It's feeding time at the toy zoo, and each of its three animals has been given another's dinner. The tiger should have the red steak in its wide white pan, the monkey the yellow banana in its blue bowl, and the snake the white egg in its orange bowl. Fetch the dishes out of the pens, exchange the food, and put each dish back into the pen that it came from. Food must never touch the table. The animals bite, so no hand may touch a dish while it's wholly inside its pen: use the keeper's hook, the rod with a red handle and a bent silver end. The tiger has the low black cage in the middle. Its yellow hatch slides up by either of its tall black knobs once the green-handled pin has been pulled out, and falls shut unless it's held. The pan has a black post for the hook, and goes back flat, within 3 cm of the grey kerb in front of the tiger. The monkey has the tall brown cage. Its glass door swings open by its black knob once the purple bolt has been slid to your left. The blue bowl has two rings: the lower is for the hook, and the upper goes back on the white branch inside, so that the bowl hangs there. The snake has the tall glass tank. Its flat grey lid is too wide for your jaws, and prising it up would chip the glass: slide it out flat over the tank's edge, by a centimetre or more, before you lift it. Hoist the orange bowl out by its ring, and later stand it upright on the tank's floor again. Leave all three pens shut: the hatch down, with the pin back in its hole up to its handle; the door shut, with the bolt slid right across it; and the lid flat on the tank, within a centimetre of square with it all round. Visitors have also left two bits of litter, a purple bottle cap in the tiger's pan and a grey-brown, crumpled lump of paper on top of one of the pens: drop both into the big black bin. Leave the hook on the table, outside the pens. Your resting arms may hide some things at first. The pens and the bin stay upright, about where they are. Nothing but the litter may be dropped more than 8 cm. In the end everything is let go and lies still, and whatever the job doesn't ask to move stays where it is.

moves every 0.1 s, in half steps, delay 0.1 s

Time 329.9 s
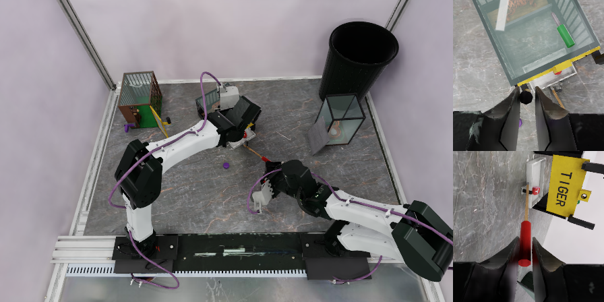C560 R522712361439550562472414542013 L491697395488558581599500515015

R476524533511496505490
R480528530511496505490
R482532529511496505490
R486534527513496506490
R487534525512496508490
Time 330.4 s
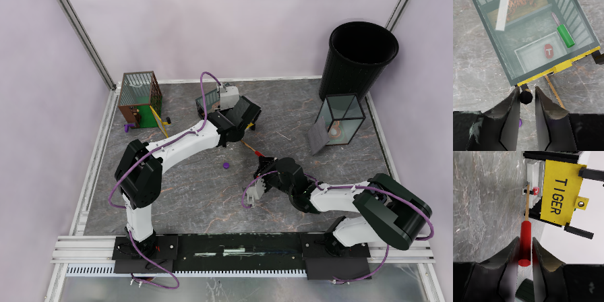C560 R517716368437543564475410536013 L491697395488558581599500515015

R489534524514498508490
R487530525517498510490
R484522526519498511490
R488514521517498510490
R489508519514498508490
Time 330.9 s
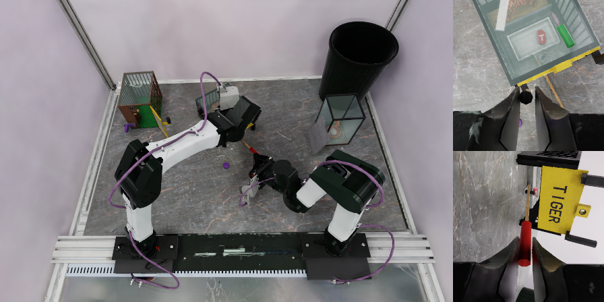C560 R513721374434533568481406527013 L491697395488558581599500515015

R490504517510500507490
R491500516509500504490
R496496509507500503490
R501492503505498502490
R503488499505498502490
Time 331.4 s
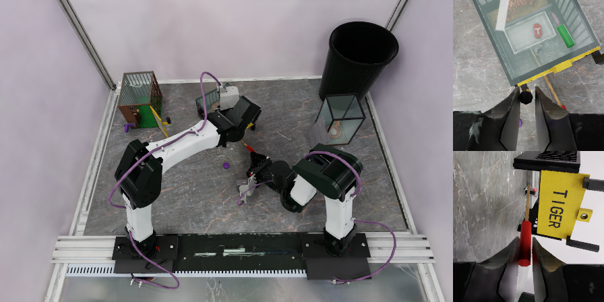C560 R510723376433528569484404524013 L491697395488558581599500515015

R505488498
R509490495
R513494490503500499490
R514496489
R514496489
R514496489
R514498489
R514500489
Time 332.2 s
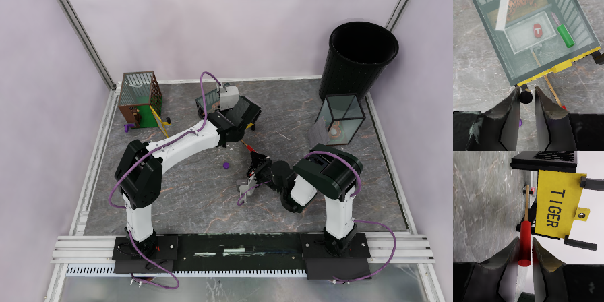C560 R510722376433527569485404523013 L491697395488558581599500515015

R514500489
R510498492
R506496496
R503496499
R502498501
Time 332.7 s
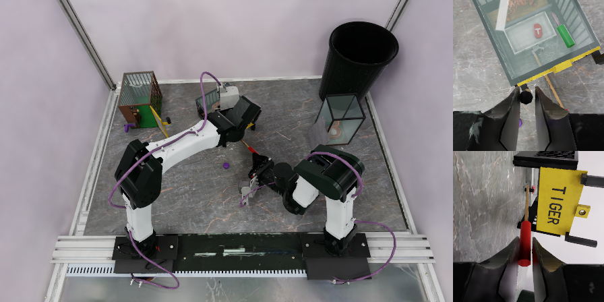C560 R512722375433527569485404523013 L491697395488558581599500515015

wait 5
R495502496500498500490
R491502491500496500490
R484502486500494500490
R477502479500490500490
R473502477500490500490
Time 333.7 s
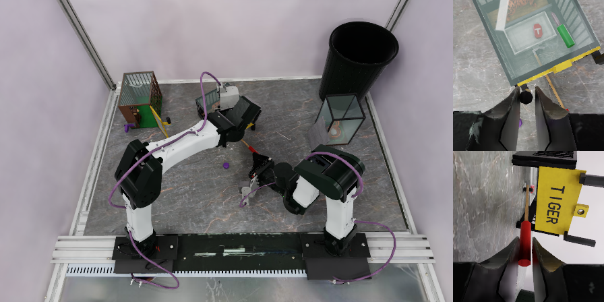C560 R512722375433527569484404522013 L491697395488558581599500515015

R469500475500488500490
R475504478498492499490
R483508484496494498490
R507530475485502489490
R527550464474508480490
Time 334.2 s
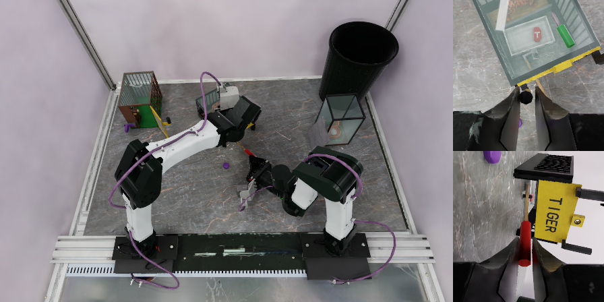C560 R509722372430527566483404522013 L491697395488558581599500515015

R538546449468512475490
R542542444465516471490
R542534440463516470490
R542528440464516468490
R551522435464514468490
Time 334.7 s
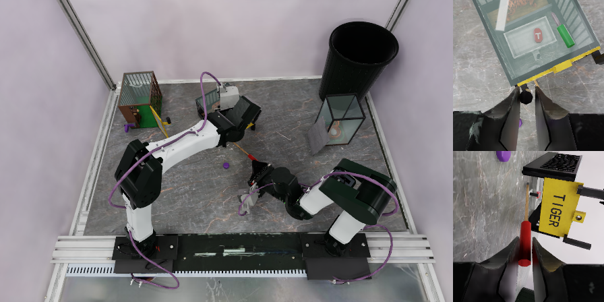C560 R512719364434537565477407530013 L491697395488558581599500515015

R559520432464512468490
R558506434472508474490
R552494438480506480490
R529478454489502491490
R513466471496502498490
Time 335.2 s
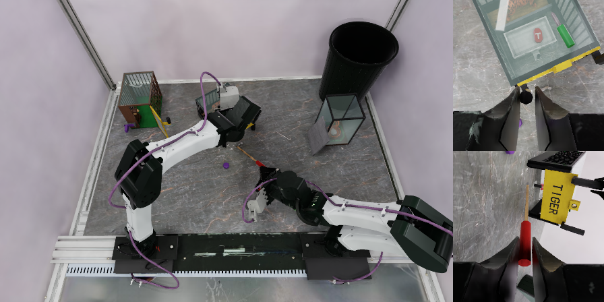C560 R518709353436544562474411537013 L491697395488558581599500515015

R506484487495504498490
R502496496494504495490
R499502502494504495490
R499502502495504496490
R497500503495504498490
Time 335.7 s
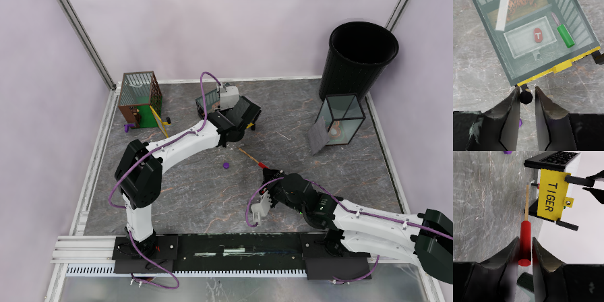C560 R519708351435545562473411537013 L491697395488558581599500515015

R497498503496504498490
R497498503
hold
hold
hold
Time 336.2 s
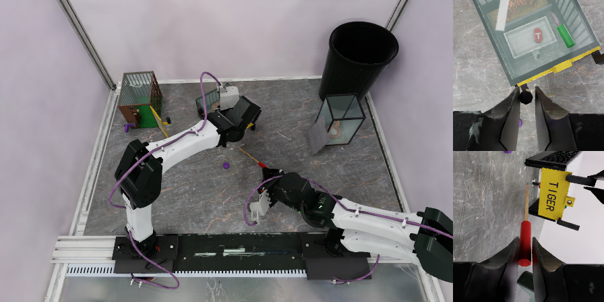C560 R519707351437546562473412539013 L491697395488558581599500515015

hold
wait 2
L500516500
L502534501501500498490
L502550501
L502558501
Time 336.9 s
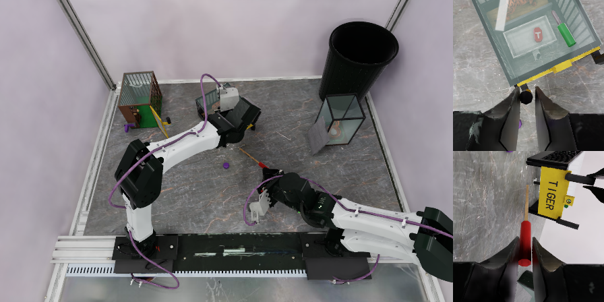C560 R519708351437547562473412539013 L491699395488557581599500514015

L500562500
L500566500497500501490
L499562497
L497558497494500504490
L501530498495500502490
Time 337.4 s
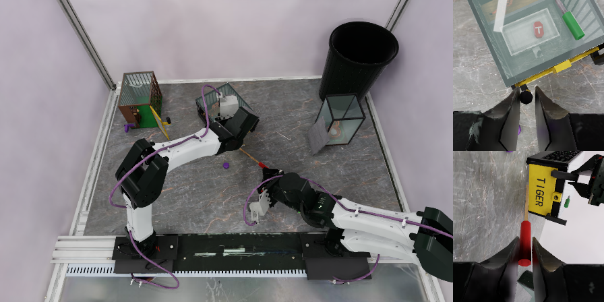C560 R519708351437547562473412539013 L491708395489556582599499514015

L502504501
L502500501496500500515
L502500501496500500515
L502502501496500500514
L513502499495502496500
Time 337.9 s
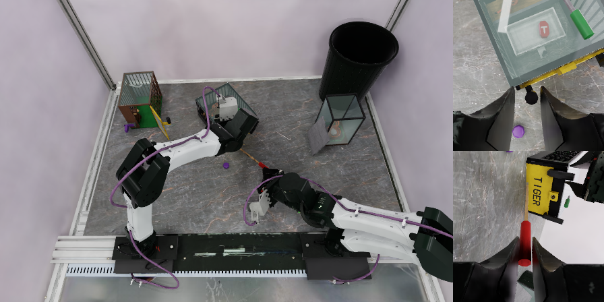C560 R519707351437547562473412539013 L489708395486556582599502516029

L515502500495504496500
L515502500495504496500
L515504500495504496500
L515508500496504494500
L515510500496504494500
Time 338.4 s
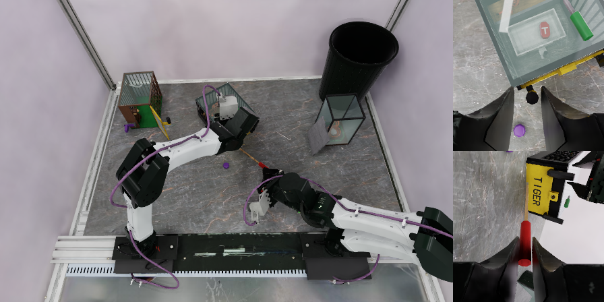C560 R519707351437547562473412539013 L489707395486556582599502516029

L513512499496504494500
L513510499498504495500
L506502483497500497500
L499496467497496501500
L499468453499494502500
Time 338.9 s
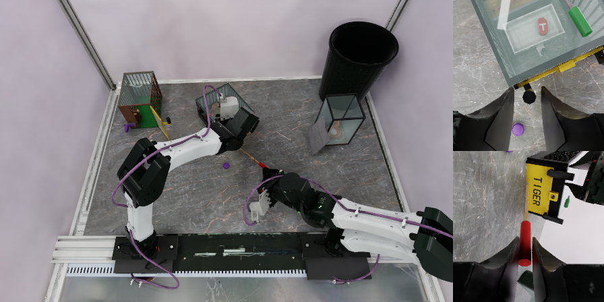C560 R519707351437547562473412539013 L490709394487558580599502515029

L502442442502494501500
L504426447506496501500
R506488496499498497490 L506406443511496496500
R512476492495494496490 L505396441512496492500
R516472489496492494490 L502402442512496492500
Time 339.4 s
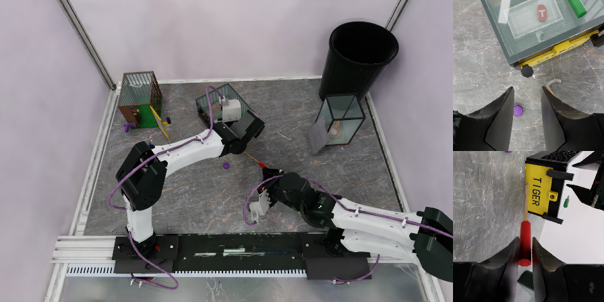C560 R519706351436546562473412539013 L493703386487560579599501516029

R529456489495494502490 L507422450511500481516
R544454489491500505490 L508444462509502471516
R546464490489502504490 L505462474507502470512
R547476499487510514490 L501472483506502461500
R546496510484516521490 L497476497508502453500
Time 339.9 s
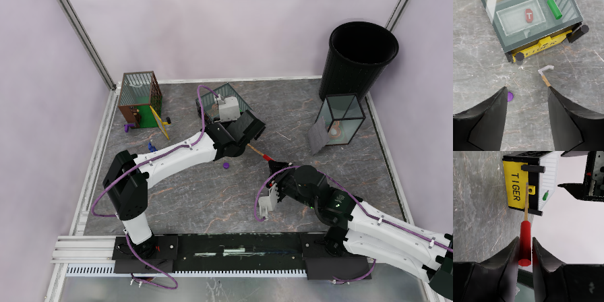C560 R523690351432537563483408535013 L495692380496558581598487514045

R547506517480520530490 L494474504509502445500
R543498517478520540490 L492464512513500438500
R535496514477518547490 L501458513514502434500
R527494512477516551490 L507458510515504432500
R525492513476514553490 L509460509515504432500
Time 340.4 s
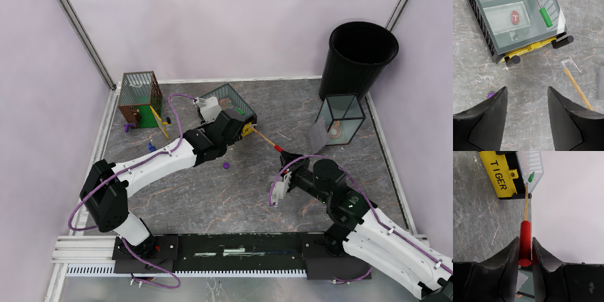C560 R532684356434526571510410542013 L492690382512554584589458515045

R524488515478514554490 L510460507515504432500
R524484515479514556490 L510456507515504432500
R524484515479514556490 L510452507516506430500
R519484517481512557490 L508450506516506430500
R517484521481514557490 L506448505518506431500
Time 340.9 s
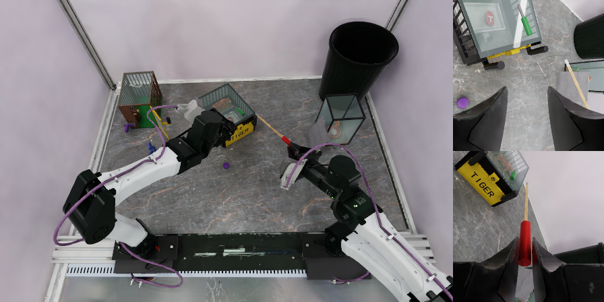C560 R538677360436510576542421545013 L491687385527543586569429514045

R488490536481514557490 L505446502518506431500
R464498552479514556490 L504446502518506431500
R463510549480512544490 L505450498516506446500
R459508552484514541490 L505450498516506450500
R462486555492520542490 L506450496517506453500
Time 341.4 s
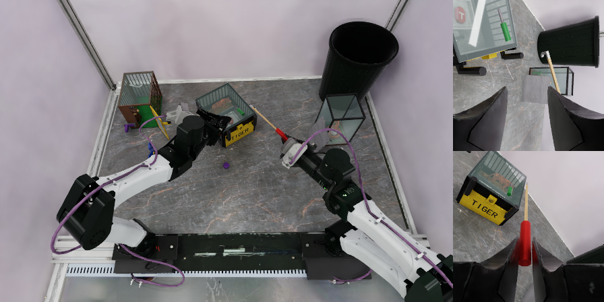C560 R533677367438504579561439551013 L490684387537530588545411511045

R456470559497520547490 L500458496516504455500
R450468567498520548490 L495464496514504454500
R453460571498524549490 L495466496514504454500
R457450566501524551490 L495470496513504456500
R453440566503524552490 L497478497511506457500
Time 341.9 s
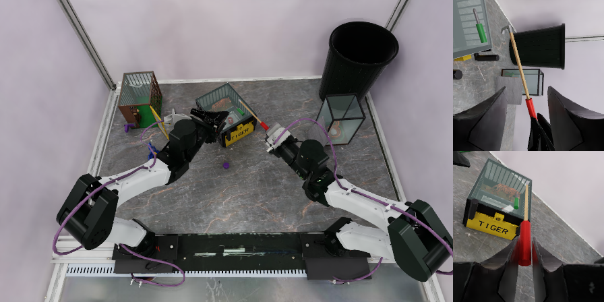C560 R520680379446499584576458549013 L489678389542514590520402506045

R453448566500524553490 L499486497510506458500
R455458565498522549490 L498486495509506460500
R460466561497520547490 L506484505509504471500
R468472551496518542490 L512480512509504480500
R474476543496516538490 L515476520509504489500
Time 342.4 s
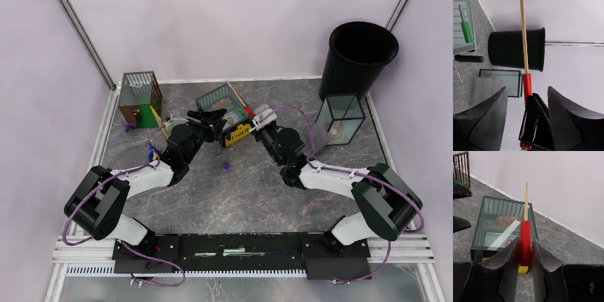C560 R509675390455490589588476542013 L489679391544507590504400506045

R478480534497514531490 L514472522510504493500
R484484530497512527490 L515458520512504492500
R491488520497510521490 L512460512512504492500
R494492517497508516490 L510468507511504494500
R496496514496508514490 L509472504511504496500
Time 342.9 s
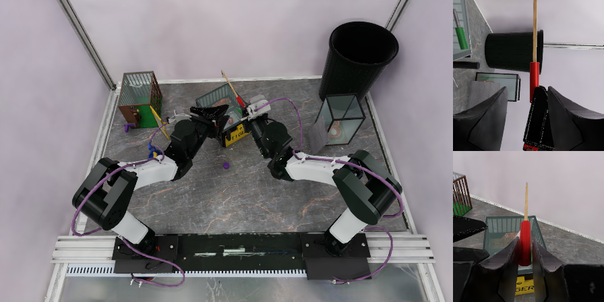C560 R504672397462484591592489537014 L491679395544506590502400505045

R493496515496506514490 L509470504511502496500
R491498516495506511490 L508466506511502494500
R491500516495506511490 L508468506511502496500
R492500514495506511490 L508472506511502496500
R498504510496504509490 L505472502511502496500
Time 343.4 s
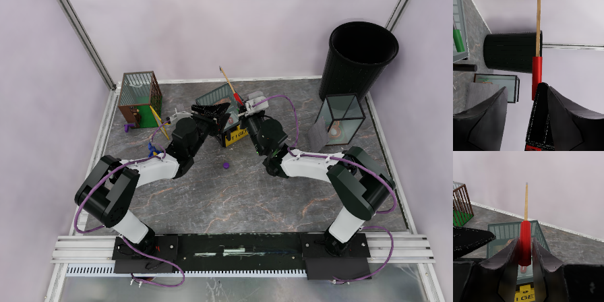C560 R502671399465483592594495534014 L492678397544505590502400505045

R502506505496504505490 L504474500509502495500
R505506502 L503474497509502495500
R505504502 L503474497509502495500
R504504502 L503472497509502495500
R504504502 L503474497509502495500
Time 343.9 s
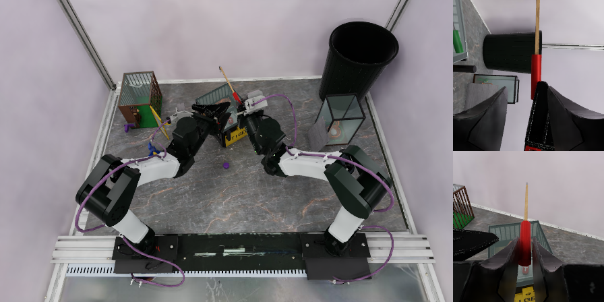C560 R501671400466483593594497534014 L492678397544504590501400504045

R504504502 L503478497508502497500
R502504501 L502484496505502498500
R502504501 L502490496
L502496496
L501496498
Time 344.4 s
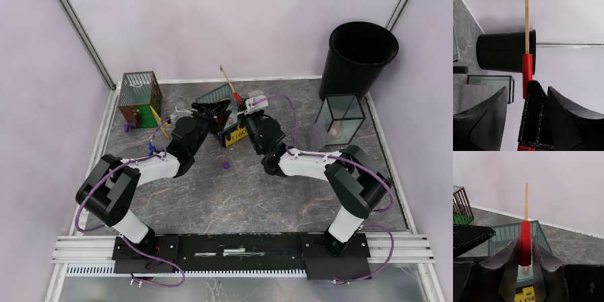C560 R502671400468483593595499533014 L492675397545501589499400501045

hold
hold
hold
hold
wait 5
L502498505
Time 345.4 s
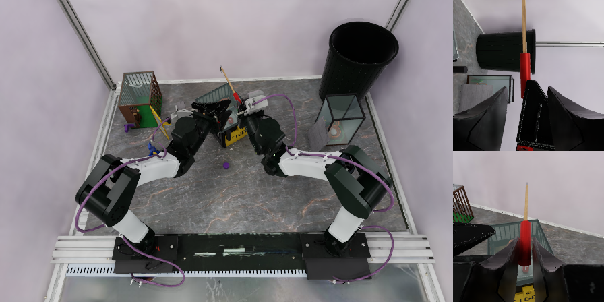C560 R502671400468484593595498533014 L492675397545501589500400501045

L505500513500502500500
L514506528497502501500
L517520540494502504500
L519540550488502508500
L517560549484500511500
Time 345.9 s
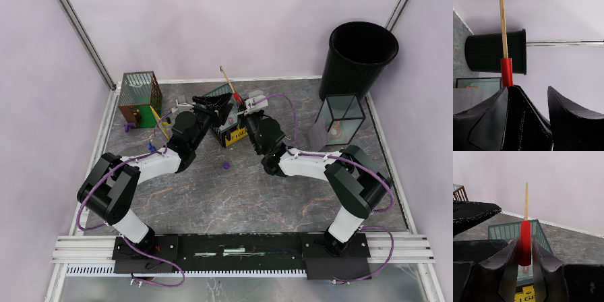C560 R502671400468484593595498533014 L494669400546496589497400497045

L512562536483500510500
L511556529485500509500
L510546526489500506500
L508542526491500505500
L506542525491500505500
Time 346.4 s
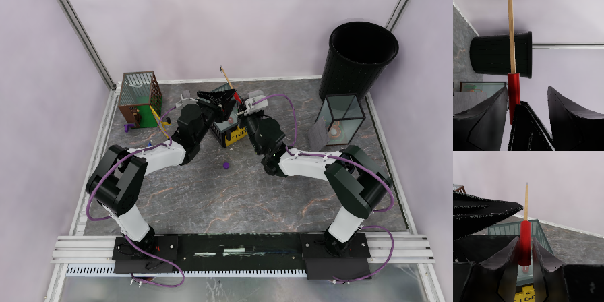C560 R502671400468484593595498533014 L497672406546500589499400500045

L504540521491498505500
L503530517495498502500
L501522512497498501500
L500524509497498501460
L500526509497498501460
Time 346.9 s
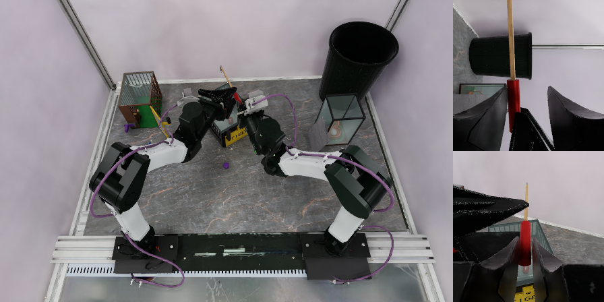C560 R502671400468483593595499533014 L498672407546500589500400500039

R498504499 L500522509498498499466
R498514499 L499512508501498498487
R500514500 L499512508501498498487
R500514500 L499512508501498498487
R500512500 L499510508
R498510499 L498508505
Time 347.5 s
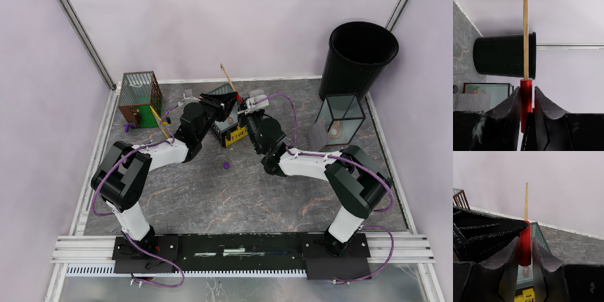C560 R502670400469483593595499532014 L498675408547501588500400501014

R496506498 L496504505
R496504498 L496500505
R496502498 L495500502
R496504498 L495500502
R495502498 L495500502
R496502498 L495500502
R496502498 L495500502
R496502498 L495500502
R496502498 L495500502
R496502498 L495500502
R496502498 L495500502
R496502498 L495500502
R496502498 L497500503
R496502498 L497500503
R496502498 L497500503
R496502498 L497500503
R496502498500498500517 L497500503
R496502498500498500517 L497500503
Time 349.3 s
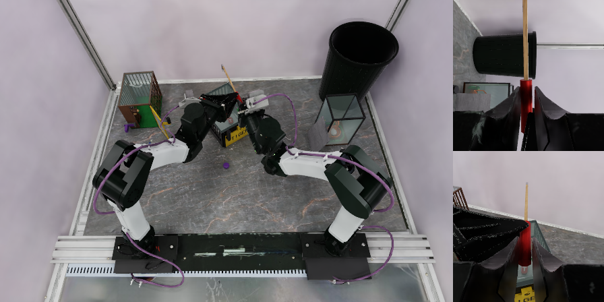C560 R502671401469483594595499531014 L499675408547501588500400501014

R496502498500498500516 L497500503
R507496503 L508510493496506500490
R516492507502508505500 L519516487492512503490
R518490508504508506500 L520518485492512503490
R526502490503508503500 L519518487492512503490
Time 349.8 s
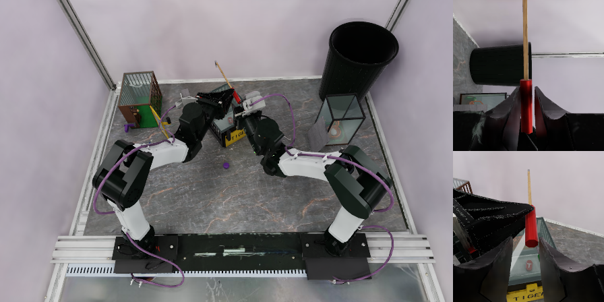C560 R500672399464486592593497536029 L496673410541498591499400498014

R537514471501510503500 L516516488493510501490
R545518443500510500500 L514512489495508502490
R551500426504508502500 L510508492496506500490
R534466439510506507500 L506504496
R531456435513504510500
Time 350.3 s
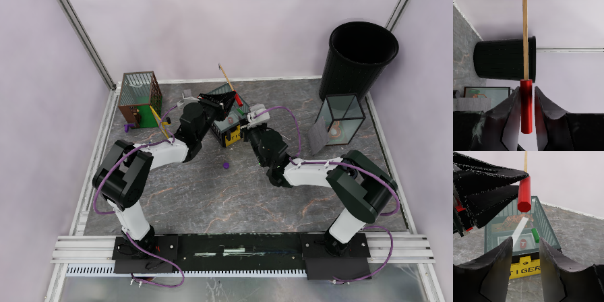C560 R506681390466491594594495534029 L497675409545501589500400501014

R532470433511504509500
R530488443506504505500
R520472456507502508500 L487520485498502514490
R510454474510502511500 L475544469493504530490
R508458482508502510500 L475544467493506530490
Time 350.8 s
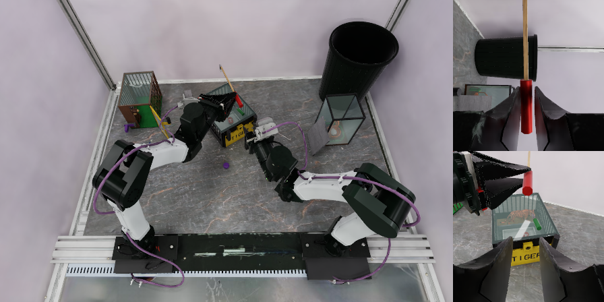C560 R508679381466488593594497534029 L497679408547505588503400504014

R507466485507502508500 L459528455494508537490
R508476493506504505500 L443508450499508541490
R509480495505504504500 L444504458499506537490
R509482495505504504500 L438508452499508541490
R507482494505502504500 L437522450497510547490
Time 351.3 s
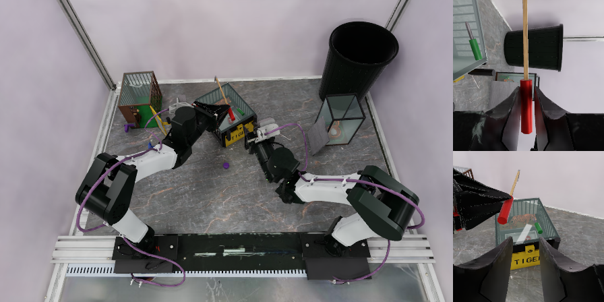C560 R508677380466486593594498534029 L491681400549516586521402507014

R506484496 L442538452494508543490
R504486495 L434536446492508547490
R503490499 L434534442493510550490
L441532451494508543490
L432530446493510545490
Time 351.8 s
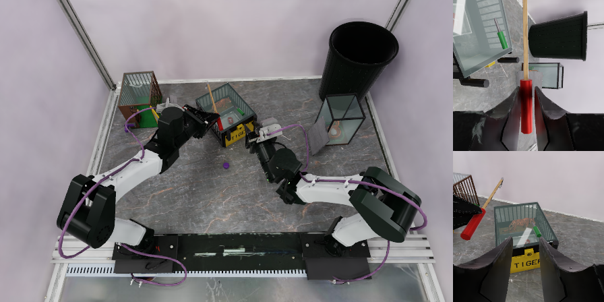C560 R509675379467483593594499533029 L480682390548530583544411507014

L430530442493510550490
L441532451492510542490
L436518447497510547490
L432508447498512549490
L442504459498510543490
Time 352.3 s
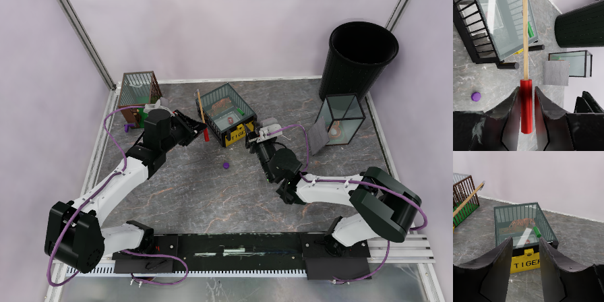C560 R509675379467483593594499533029 L471684382544542579562422507014

L436496458500508544490
L432496456501508547490
L438498463501506542490
L428496459501504547490
L423496457499504550490
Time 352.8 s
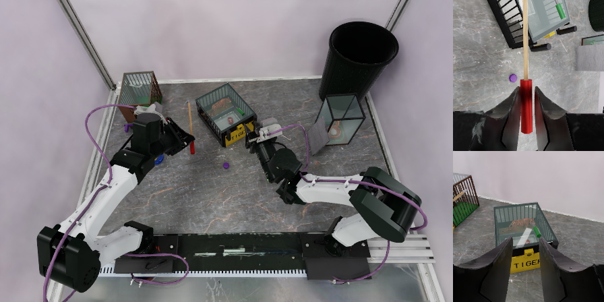C560 R509675379467483593594499533029 L460687372537554575579439504014

L430496466500502544490
L421498460500502548490
L417500454499504552490
L429498462497504545490
L425496458498504548490
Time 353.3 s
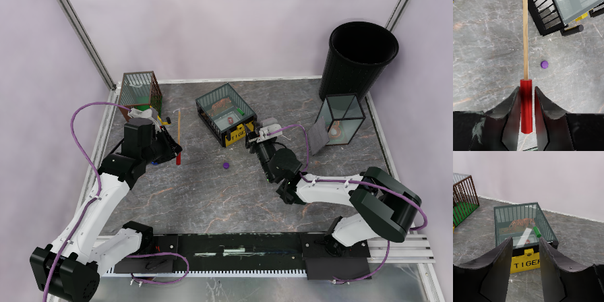C560 R509675379467483593594499533029 L449688363526564573592461501014

L420496453498504549490
L430498460498504543490
L425496453498504548490
L422496450498506549490
L432496461498504543490
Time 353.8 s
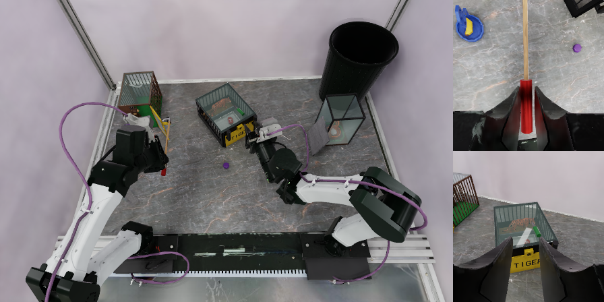C560 R509675379467483593594499533029 L440690356516569570598479498014

L434506457491504540490
L437518454484504537490
L448540455468504527490
L461558456457504518490
L469576457448504514490
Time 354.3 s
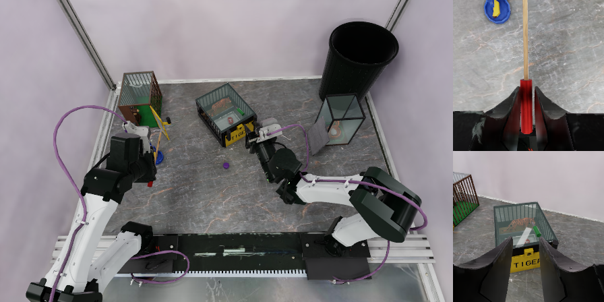C560 R509675379467483593594499533029 L430694347505578563600497496014

L473590457443506510490
L481570463456506506490
L484554491472506505490
L489536524488504503490
L489522548
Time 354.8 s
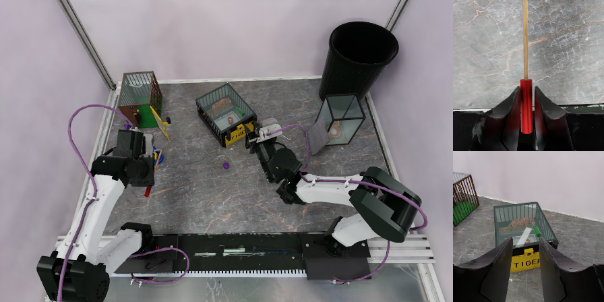C560 R509675379467483593594499533030 L427705344503591542600499495014

L490516561504502502490
L493506554505502502490
L494494548510502502490
L495488541508502501490
L494488524
